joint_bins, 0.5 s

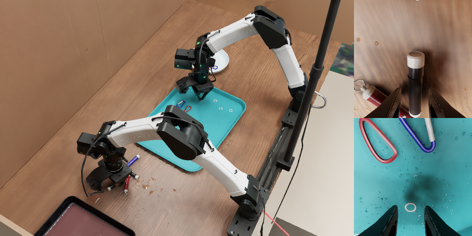R joints 19 120 84 -54 -1 -32, 365 -125 29, 0 0 -100, 78 -63 0, 29. L joints 14 134 104 -61 0 -59, 430 352 13, -2 -1 -100, 95 -30 -1, 28. Camera -74 849 1120, 32 -57 -76, -87 -49 0

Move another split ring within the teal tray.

128 127 116 138 129 129 77 128 128 128 128 128 128 77
